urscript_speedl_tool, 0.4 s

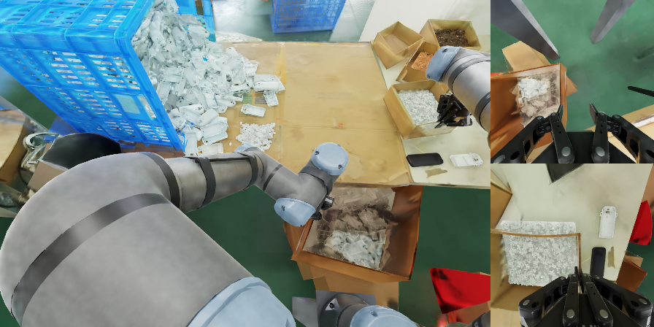R 628 649 483, -1 100 0, 13 0 -99, 4. L 171 755 248, 0 100 0, -90 0 43, 61. Camera 754, -3 88 47, 100 4 0

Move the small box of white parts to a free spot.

speedl(in_tool([0.040, 0.010, 0.086, -0.01, 0.01, 0.01]), a=5) # right
rq_move(255) # right
speedl(in_tool([0.000, 0.000, 0.000, 0.00, 0.00, 0.00]), a=5) # left
rq_move(79) # left
